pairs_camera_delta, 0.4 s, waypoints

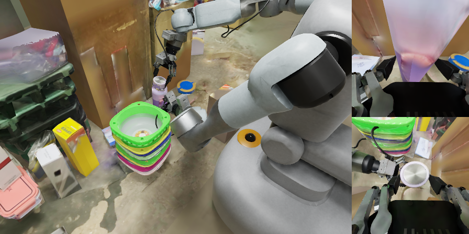R -77 -167 1207, -35 85 40, -79 -50 35, 67. L -89 -81 1305, -60 -28 75, 76 -48 43, 91. Camera 1053, 0 -67 -74

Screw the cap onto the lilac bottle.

R: position x=-1 y=+8 z=+9 rotation rx=+0.1 ry=+0.0 rz=+0.1 grip=-5 | L: position x=-1 y=-1 z=+0 rotation rx=+0.0 ry=-0.1 rz=+0.0 grip=+1
